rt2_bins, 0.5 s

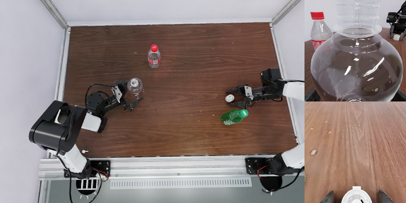R 311 -263 13, 1 86 -51, 100 -1 1, 57. L 339 185 75, 50 -86 -11, -86 -50 1, 92. Camera 105 109 786, 25 0 -97, -2 -100 -1

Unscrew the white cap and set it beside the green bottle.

0 128 123 156 129 129 128 98 106 155 148 136 134 146 0
